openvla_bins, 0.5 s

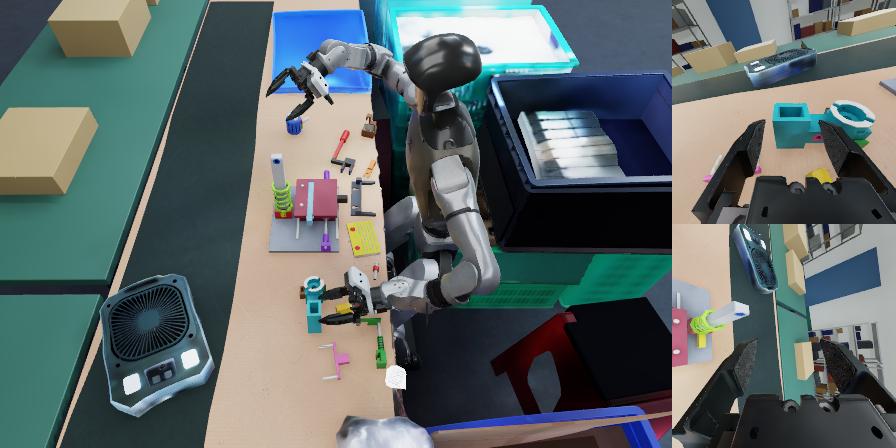R -127 -268 1016, -72 69 -3, -54 -59 -60, 68. L -28 181 977, -97 21 14, -3 -64 77, 60. Camera 948, 0 -61 -79

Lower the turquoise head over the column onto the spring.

128 128 128 128 128 128 215 118 130 129 128 128 128 188
